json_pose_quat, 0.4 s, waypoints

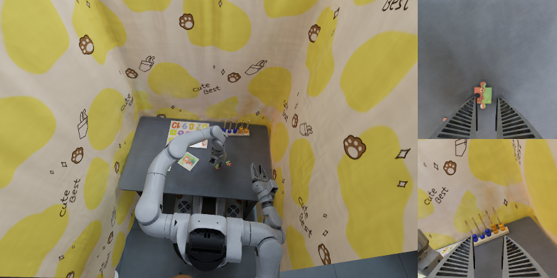R 426 -262 212, 97 16 -17, 7 -91 -41, 47. L 515 -34 28, 5 -2 -100, 41 91 0, 31. Camera -159 3 1384, 54 2 -84, 8 -100 2
{"right": {"position": [0.426, -0.262, 0.212], "rotation": [0.188, -0.759, 0.105, -0.615], "gripper": 0.047}, "left": {"position": [0.515, -0.034, 0.028], "rotation": [0.029, 0.211, 0.977, -0.005], "gripper": 0.031}}

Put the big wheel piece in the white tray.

{"right": {"rotation": [0.189, -0.759, 0.105, -0.614]}, "left": {"position": [0.507, -0.038, 0.022], "rotation": [0.000, 0.216, 0.976, 0.002], "gripper": 0.032}}
